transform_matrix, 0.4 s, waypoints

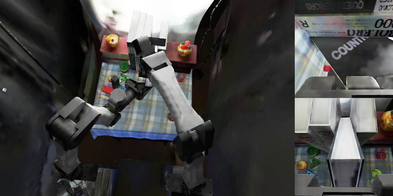R 422 -30 171, 52 0 -85, -1 -100 0, 36. L 406 -45 103, 82 -56 -12, 9 -7 99, 0. Camera 66 -47 866, 34 2 -94, 11 -99 2
right matrix: 0.852 -0.005 0.524 0.422 -0.004 -1.000 -0.004 -0.030 0.524 0.001 -0.852 0.171; gripper: 0.036
left matrix: 0.566 0.094 0.819 0.406 0.824 -0.066 -0.563 -0.045 0.001 0.993 -0.115 0.103; gripper: 0.000

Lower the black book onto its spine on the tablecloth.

right matrix: 0.847 0.005 0.532 0.426 0.005 -1.000 0.001 -0.031 0.532 0.002 -0.847 0.170; gripper: 0.021
